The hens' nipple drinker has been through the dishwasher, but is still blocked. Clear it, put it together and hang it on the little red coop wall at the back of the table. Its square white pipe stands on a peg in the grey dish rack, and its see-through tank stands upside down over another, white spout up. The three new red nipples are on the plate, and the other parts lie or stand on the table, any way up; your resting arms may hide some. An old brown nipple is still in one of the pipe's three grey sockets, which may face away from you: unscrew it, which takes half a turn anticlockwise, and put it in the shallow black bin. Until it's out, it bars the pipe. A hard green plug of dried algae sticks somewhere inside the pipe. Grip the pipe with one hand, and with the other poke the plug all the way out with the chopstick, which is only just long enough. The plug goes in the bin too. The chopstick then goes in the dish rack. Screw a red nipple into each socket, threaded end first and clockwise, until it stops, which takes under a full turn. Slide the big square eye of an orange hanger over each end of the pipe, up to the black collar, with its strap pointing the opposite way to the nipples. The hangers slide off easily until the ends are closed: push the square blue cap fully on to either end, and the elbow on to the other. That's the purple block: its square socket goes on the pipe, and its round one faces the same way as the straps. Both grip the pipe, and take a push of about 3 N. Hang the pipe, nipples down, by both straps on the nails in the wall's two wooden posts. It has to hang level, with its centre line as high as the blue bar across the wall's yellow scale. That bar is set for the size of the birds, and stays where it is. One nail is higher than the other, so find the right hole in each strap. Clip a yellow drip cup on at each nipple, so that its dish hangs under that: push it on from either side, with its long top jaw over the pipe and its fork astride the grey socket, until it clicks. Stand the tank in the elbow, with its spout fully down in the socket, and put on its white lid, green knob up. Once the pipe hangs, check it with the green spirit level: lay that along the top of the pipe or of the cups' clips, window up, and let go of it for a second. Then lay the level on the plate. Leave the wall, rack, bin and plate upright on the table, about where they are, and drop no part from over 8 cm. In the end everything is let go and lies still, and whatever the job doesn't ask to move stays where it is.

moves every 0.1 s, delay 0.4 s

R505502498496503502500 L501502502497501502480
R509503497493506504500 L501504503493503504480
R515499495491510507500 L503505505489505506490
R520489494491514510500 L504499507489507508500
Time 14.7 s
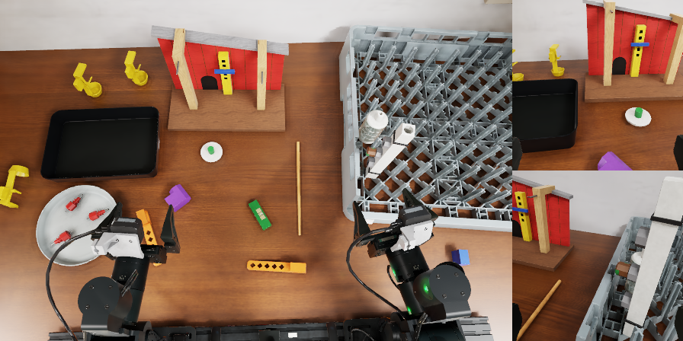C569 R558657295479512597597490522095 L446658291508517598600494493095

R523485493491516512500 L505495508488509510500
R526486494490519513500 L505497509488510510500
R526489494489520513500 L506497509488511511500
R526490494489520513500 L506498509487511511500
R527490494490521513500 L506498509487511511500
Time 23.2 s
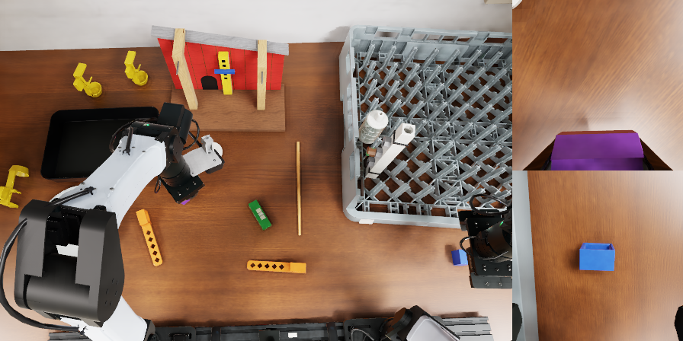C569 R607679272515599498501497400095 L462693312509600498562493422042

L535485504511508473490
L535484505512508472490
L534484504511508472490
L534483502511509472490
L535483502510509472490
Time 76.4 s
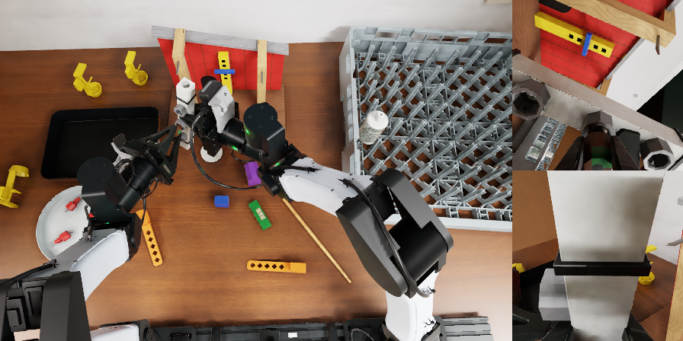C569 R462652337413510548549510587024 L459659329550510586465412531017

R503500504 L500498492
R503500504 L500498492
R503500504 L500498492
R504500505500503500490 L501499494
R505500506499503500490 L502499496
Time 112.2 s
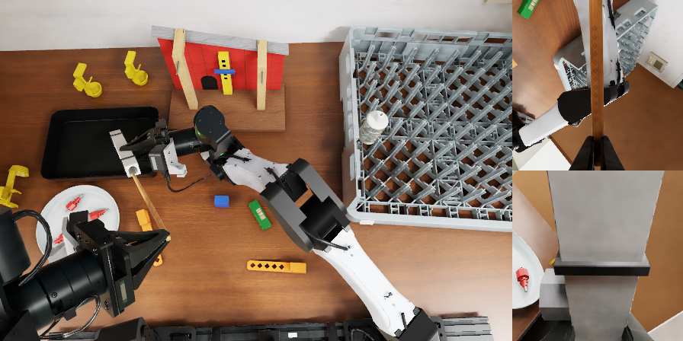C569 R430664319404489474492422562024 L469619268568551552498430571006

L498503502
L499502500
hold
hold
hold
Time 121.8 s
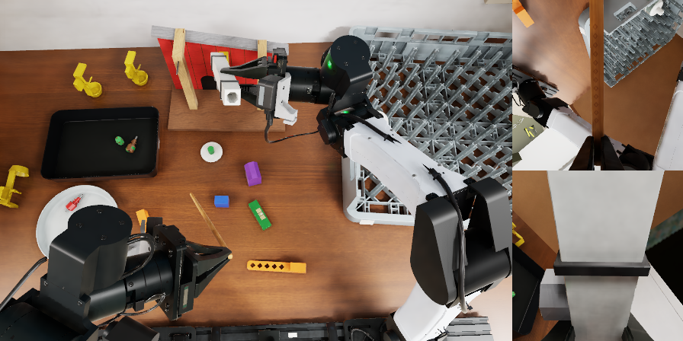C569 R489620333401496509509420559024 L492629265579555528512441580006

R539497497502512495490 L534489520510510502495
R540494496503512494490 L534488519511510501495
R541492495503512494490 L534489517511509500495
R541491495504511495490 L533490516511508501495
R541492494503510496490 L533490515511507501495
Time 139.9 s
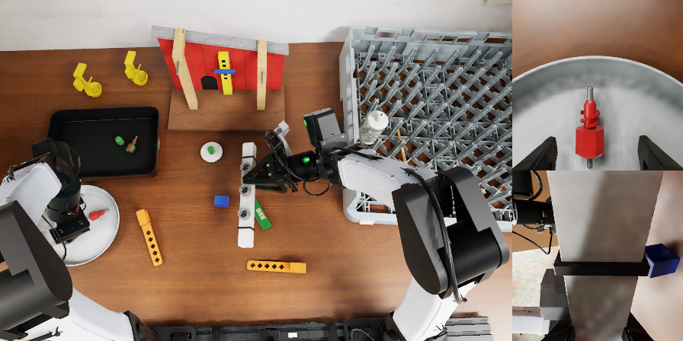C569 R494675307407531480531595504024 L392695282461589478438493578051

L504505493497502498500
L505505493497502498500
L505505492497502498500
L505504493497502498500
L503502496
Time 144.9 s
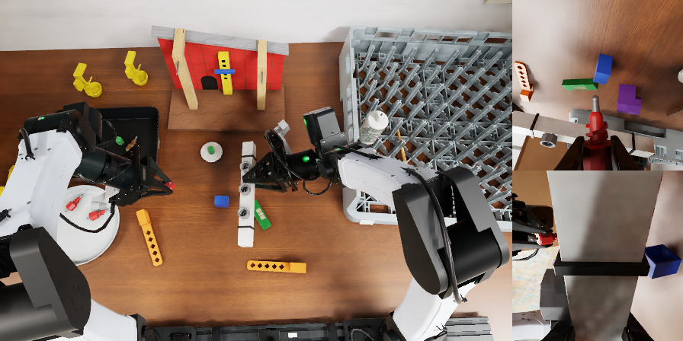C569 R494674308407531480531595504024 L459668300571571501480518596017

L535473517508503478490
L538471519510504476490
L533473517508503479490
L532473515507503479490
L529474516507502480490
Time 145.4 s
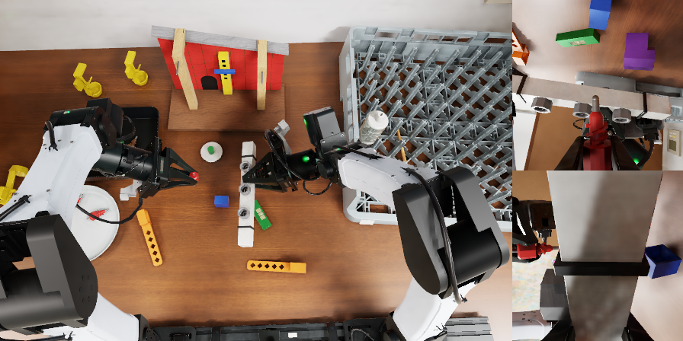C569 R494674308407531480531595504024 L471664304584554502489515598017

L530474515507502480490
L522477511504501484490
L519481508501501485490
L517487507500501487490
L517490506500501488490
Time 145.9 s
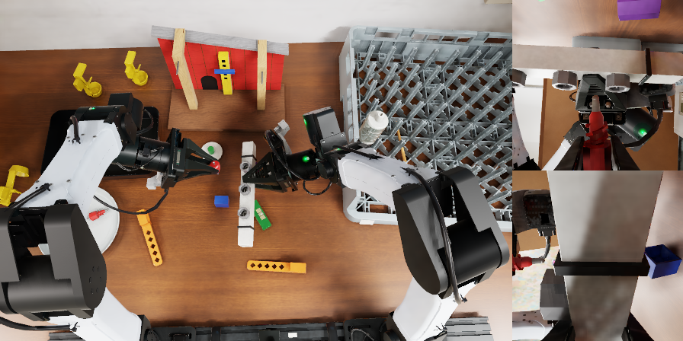C569 R494674308407531480531595504024 L483660309593536501497505600017

L515491504499501489490
L511491501497500490490
L509495499496500492490
L508498498496500493490
L508499498496501494490
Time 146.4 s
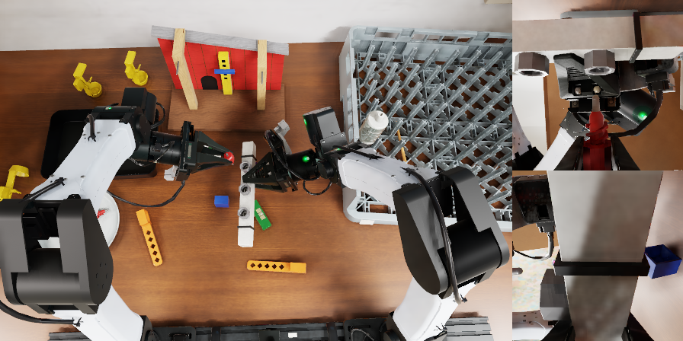C569 R494674308407531480531595504024 L488658312596526501499500600017

L508499498496501494490
L506497499497501494490
L505496499497500494490
L504494499497500494490
L504493498497500495490
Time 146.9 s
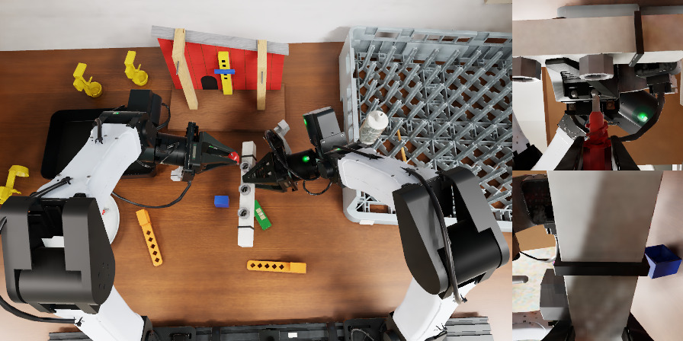C569 R494674308407531480531595504024 L490660313597524501499501600017

L504492498497501495490
L504492499498501495490
L503493500499501496490
L502495501500500497490
L501496501
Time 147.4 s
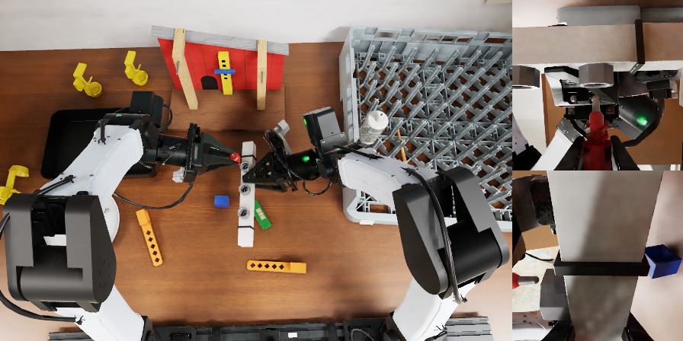C569 R494674308407531480531595504024 L491660313597523501498502600017

L501497500
hold
hold
hold
hold
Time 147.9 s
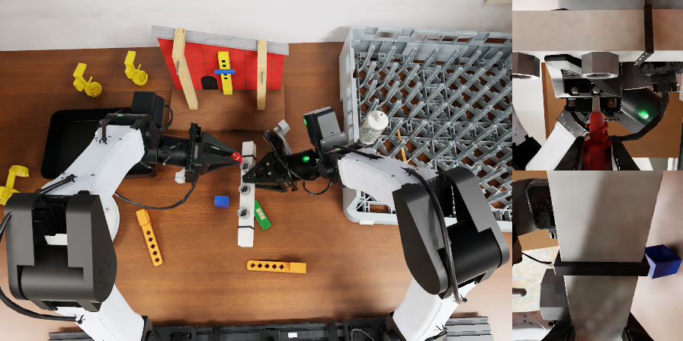C569 R494674308407531480531595504024 L492659312598519500499504600017

hold
hold
L500502500
L501504500501501499490
L501507500
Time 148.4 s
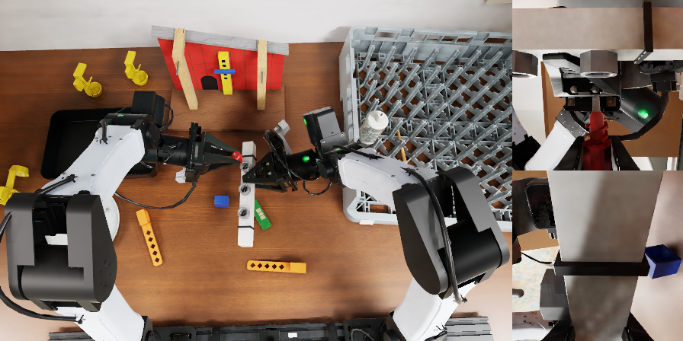C569 R494674308407531480531595504024 L492659312598519501499504600017

L502509500500501498490
L502510500
L502513499499500498490
L502513499
L501511498497500498490
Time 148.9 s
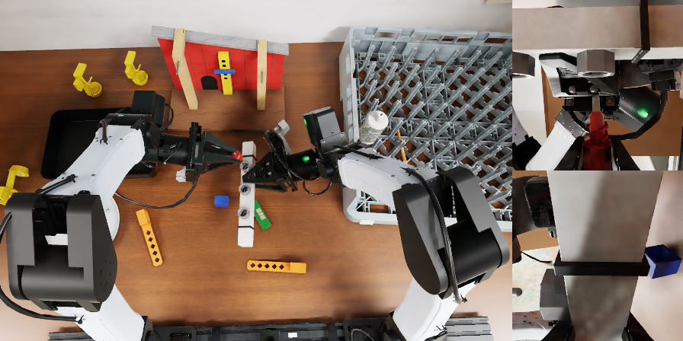C569 R494674308407531480531595504024 L492659313598518501499501600017

L501508499496500499490
L500507499496500499490
L500507499497500499490
L500507499497500499490
L500508499497500499490
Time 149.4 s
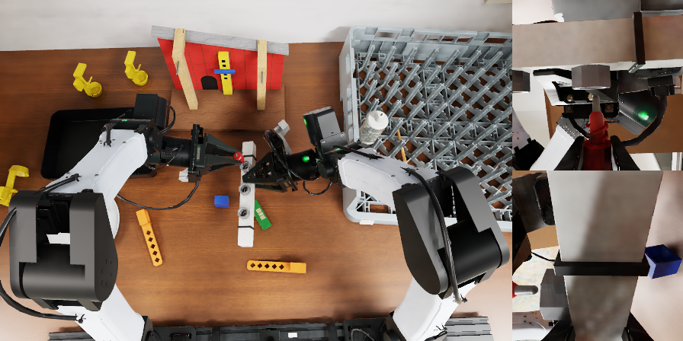C569 R494674308407531480531595504024 L493661313599516501499499600017

L500506500
L500504500
hold
hold
hold
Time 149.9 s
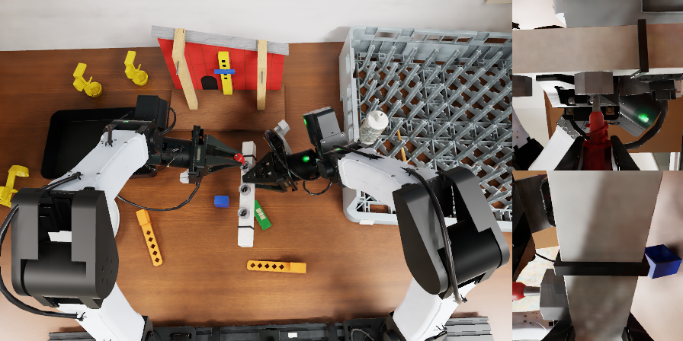C569 R494674308407531480531595504024 L493662313599516501499501600017

L500503500
L501505500
L502507500
L502508499
L502507499
L502507499
L503507500
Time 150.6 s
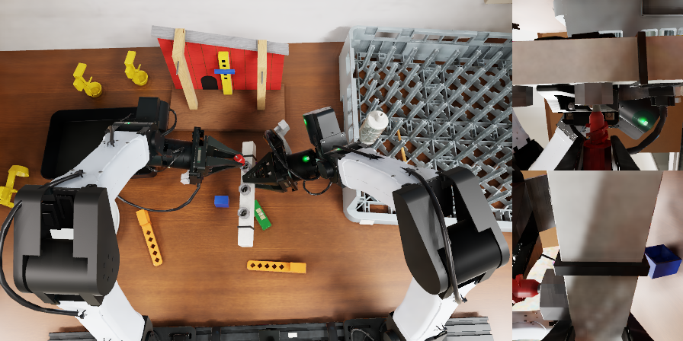C569 R494674308407531480531595504024 L493664313599515501499500600017

L502506499
L501504499
L500503499
L500503500
L500503500
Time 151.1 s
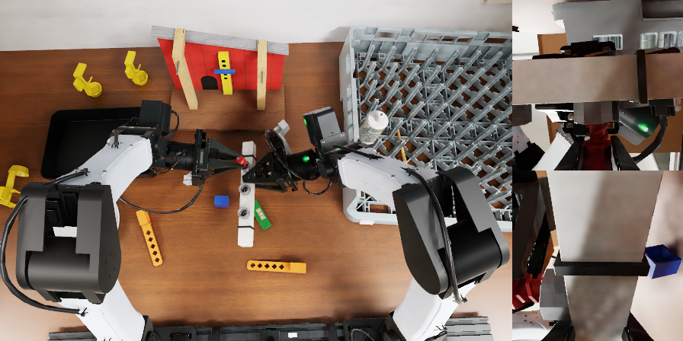C569 R494674308407531480531595504024 L494666313599514501499500600017

L500503500
L500503500
L500502500
L500502500
L499502500
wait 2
L499502500500500502524
L500501500500500502524
L500500501501500501516
L500498501
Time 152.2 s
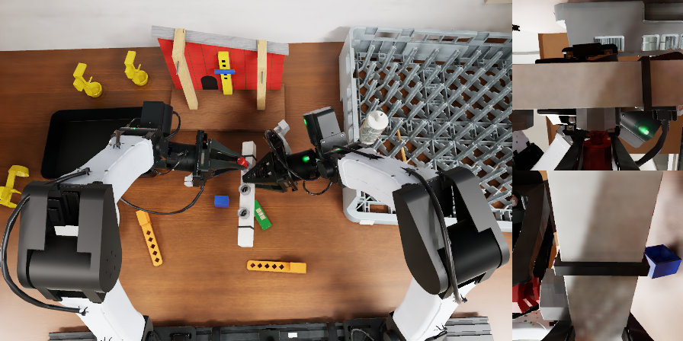C569 R494674308407531480531595504024 L494666313599514500499502600017

L500497501
L500497501
L500496501501500501500
L500496501501500503500
L500496502501500509500
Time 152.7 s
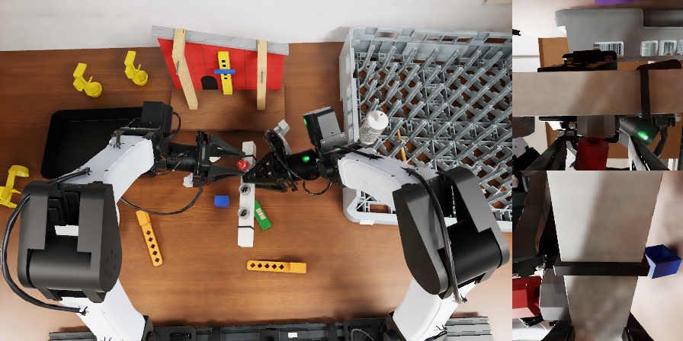C569 R494674308407531480531595504024 L494667313599517501499502600040

L501495503503500514500
L501493504505501520500
L500491504507500524500
L499488506509500527500
L498488506509500528500
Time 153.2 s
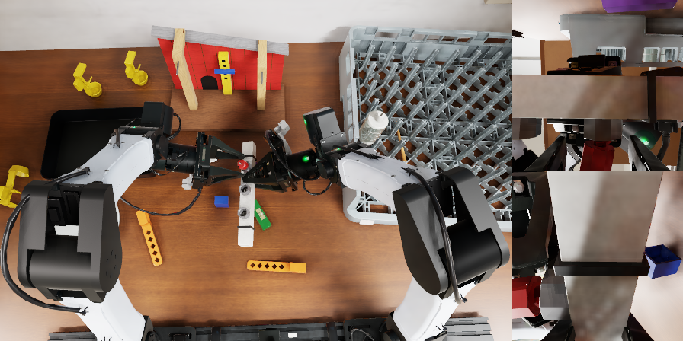C569 R494674308407531480531595504024 L494668312597523500499506600040

L497491506507499528500
L496493506506498529500
L494493506506497529500
L494491507507497529500
L493489508507497529500
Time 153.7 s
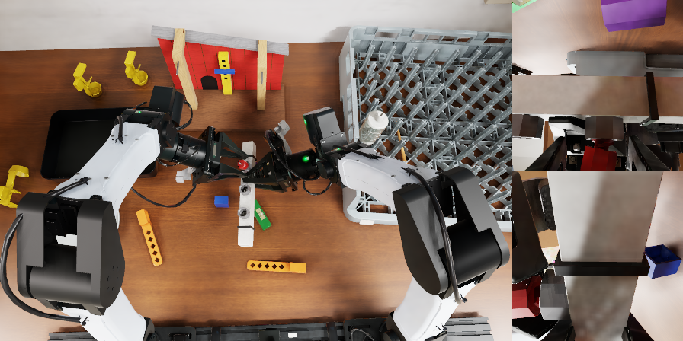C569 R494674308407531480531595504024 L494668312586551497501504600040

L492489508507497529500
L492490509507497528500
L491493509507496528500
L491496509506496525500
L491500509505496523500
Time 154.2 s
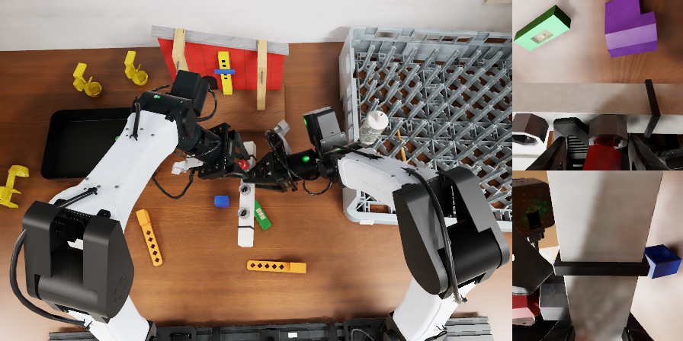C569 R494674308407531480531595504024 L495668311563578496502504600040

L491502509503496516500
L492501508503496510500
L493499507503496506500
L495498506503497504500
L497497505502497503500
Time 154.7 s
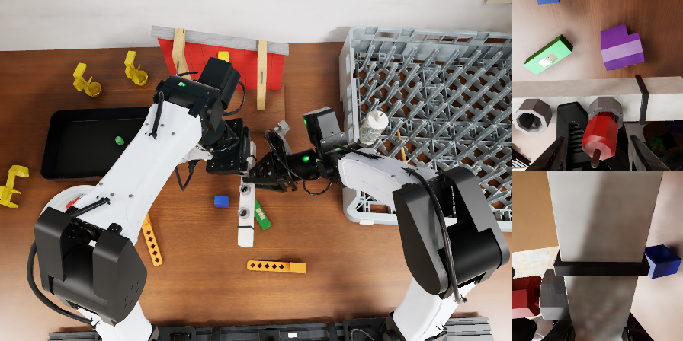C569 R494674308407531480531595504024 L494666312539592499502500600040

L497497504502498503500
L499497504502498502500
L499498502
hold
hold
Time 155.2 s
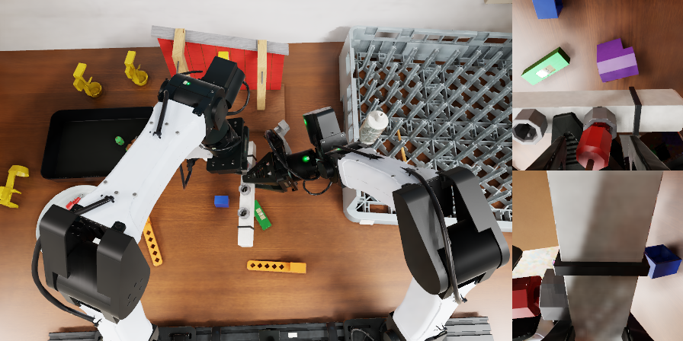C569 R494674308407531480531595504024 L493666313536593501499499600040

hold
hold
hold
L500499498
L500499497
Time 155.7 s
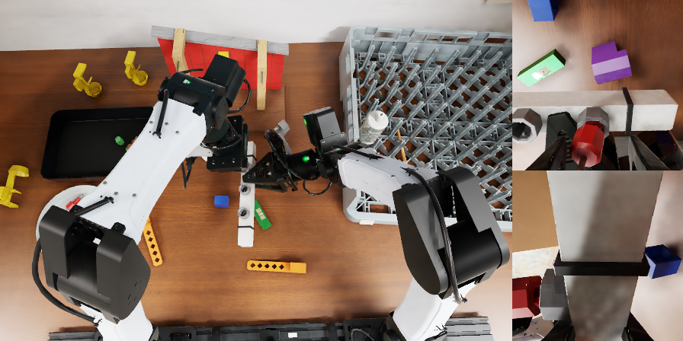C569 R494674308407531480531595504024 L492666313534594503498498600040

L500499497
L500499497
L499499497500501500468
L499499497500500500468
L499499497500500500486
L499499498500500500491
L499499498500500500491
L499499498500500500491
L500501498
L501503498
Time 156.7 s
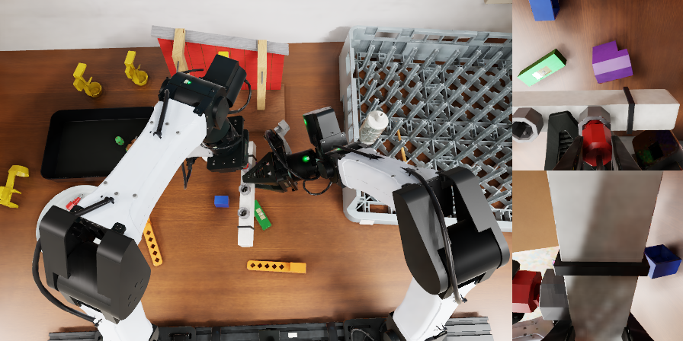C569 R494674308407532480531595504024 L492666313534594502498498600018

L501504498505518500490
L500504498510535500490
L500505498514549500490
L500505498517556501490
L500505498518560501490
L500505497518562501490
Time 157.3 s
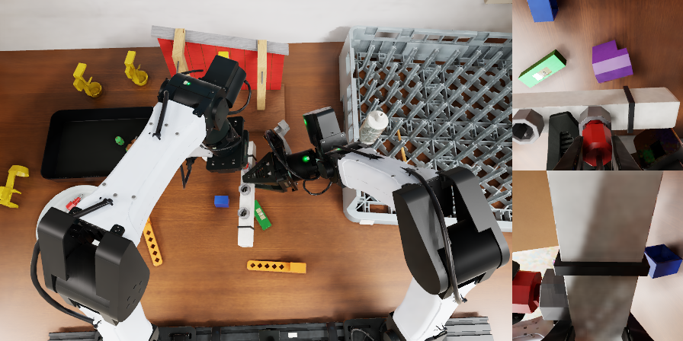C569 R494674308407531480531595504024 L492666313534594502509494599018

L500505498518563501490
L499505498518563501490
L499505499517558501490
L499505500516553501490
L499505499515549501490
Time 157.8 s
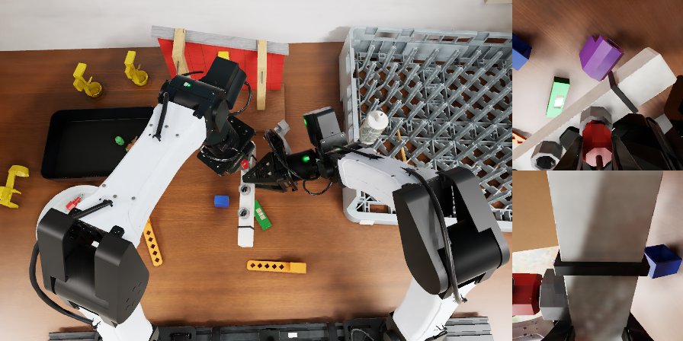C569 R494674308407531480531595504024 L492666314535594499569475568018

L499505499514547501490
L499505499514546501490
L499505500514547501490
L499505500514546501490
L500505500513546501490
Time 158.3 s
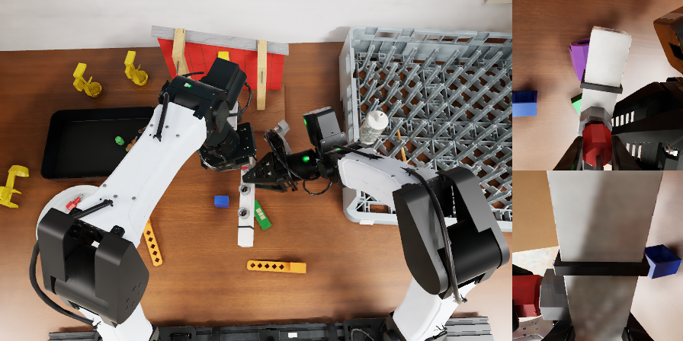C569 R494674308407532480531595504024 L492666315532595496594468508018

L500505500513546501490
L500505500513546501490
L500505500514546501490
L500505501513546500490
L500505500513546500490
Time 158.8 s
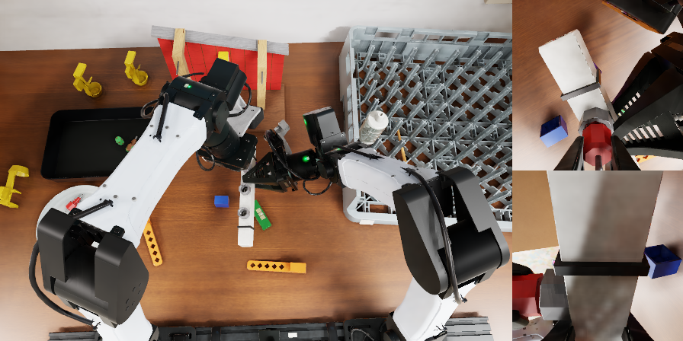C569 R494674308407531480531595504024 L492666316529595495584472454018

L501505500513546500490
L501505500513546500490
L501505500513546500490
L501505500513546500490
L501505500513545500490
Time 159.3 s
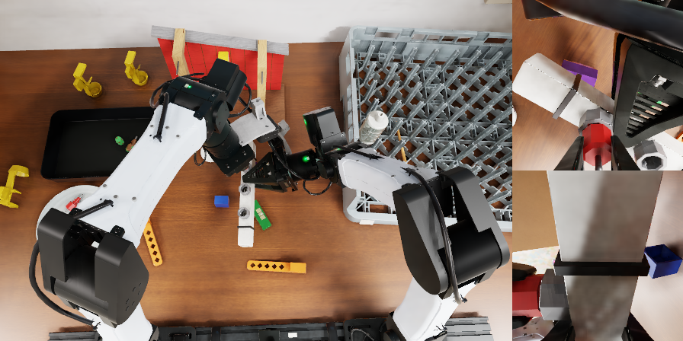C569 R494674308407531480531595504024 L493666316526596496548484414017

L502505500513545500490
L502506500513546500490
L501506499513547500490
L502506499513548500490
L500500500500500500490
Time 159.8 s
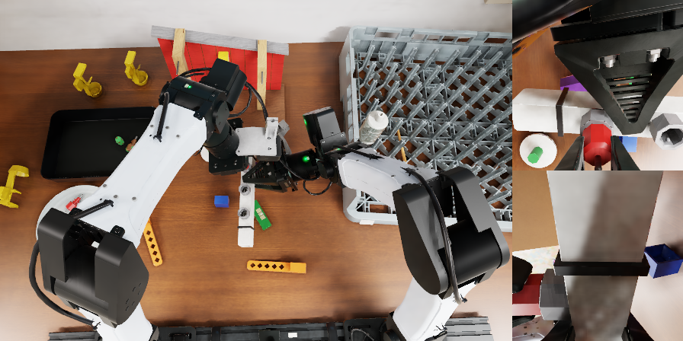C569 R494674307407531480531595504024 L494666316524597499498499400017

L500500500500500500490
L500500501499496500490
hold
hold
L500500501501500500518
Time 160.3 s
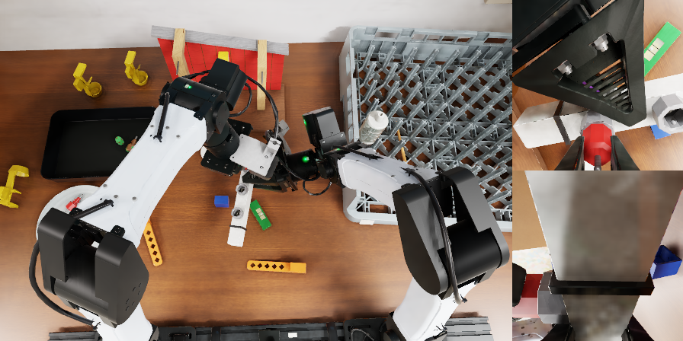C569 R494674307407531480531595506024 L495666316525597501469509405017

L500499501501500500518
L497494500500500500513
L496488501
L492476502501499498500
L491465506503499497500
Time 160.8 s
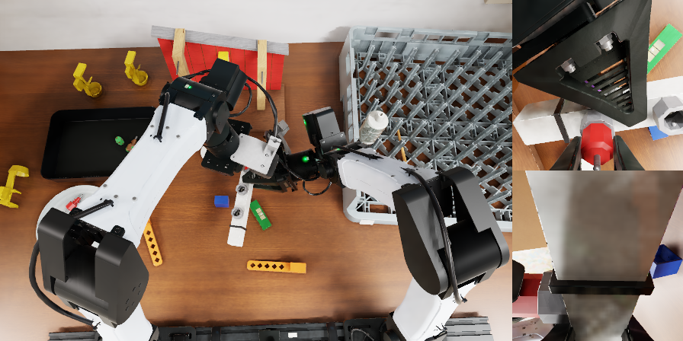C569 R494674307407531480531595503024 L494666316524597501469509405033

L481464504503496496500
L472466505505493494500
L464478503505490492500
L461491499503488491500
L465502495500490492500
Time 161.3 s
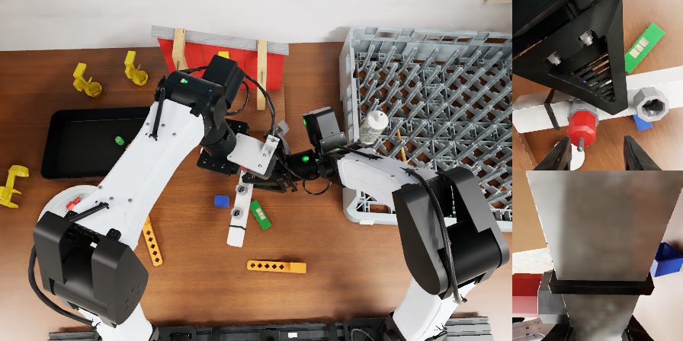C569 R494674307407531479531595503024 L491661314522598498470505405034

L468508496500490492500
L468511496501489491500
L465511495501488491500
L463510494501488491500
L464509495502488490500
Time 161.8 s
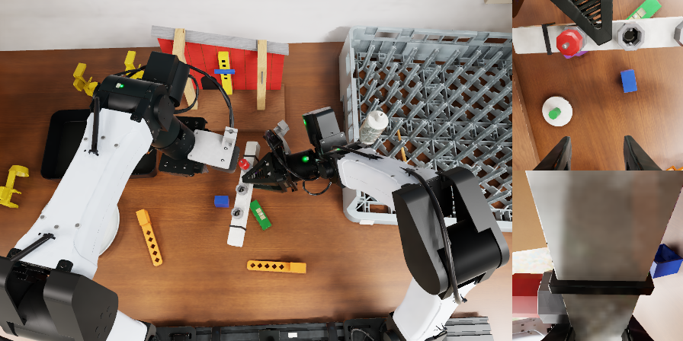C569 R494674307407531480531595504024 L475657313527596505487509401034

L464510495502488490500
L464510495503488490500
L464510496503488491500
L465510496503488491500
L465510496503489491500
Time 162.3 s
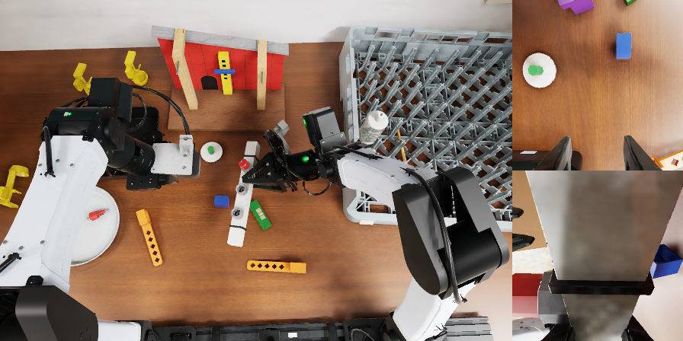C569 R494674307407531480531595504024 L457663309533594511508509401034

L464510496503489491500
L463510497503489491500
L463512497503488491500
L463515497503488491500
L464518496502488490500
